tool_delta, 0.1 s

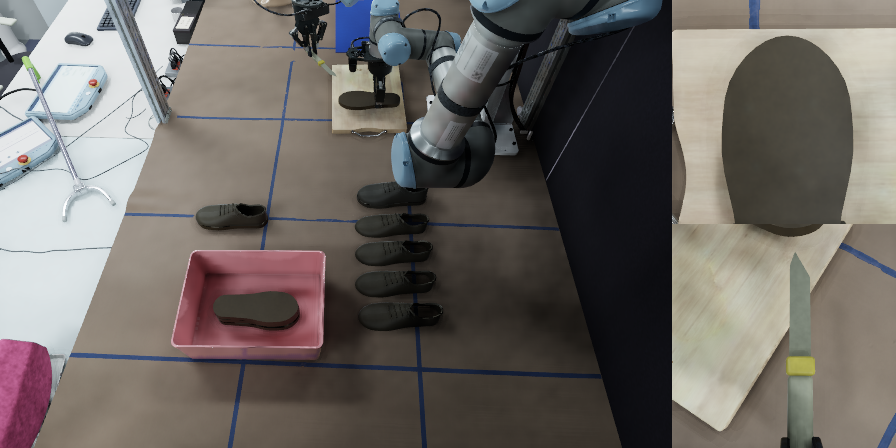R -85 933 1361, 13 97 -22, -86 0 -51, 17. L 128 969 1161, 1 100 -1, 0 1 100, 63. Camera 1031, 0 82 57, 100 1 0

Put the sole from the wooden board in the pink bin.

R500500500500500500483 L500501495500500500460
